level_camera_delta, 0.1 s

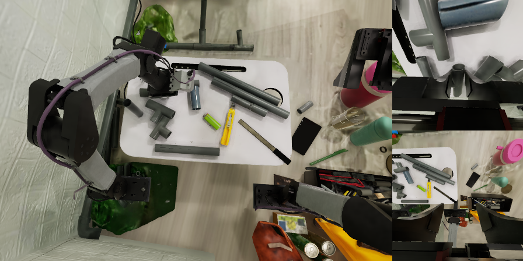R 337 406 197, 3 88 47, 100 0 -6, 87. L -135 689 295, 35 94 -1, -7 1 -100, 31. Camera 712, -3 98 22, 100 3 0

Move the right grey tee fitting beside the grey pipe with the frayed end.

R500500500 L499501498500499501469
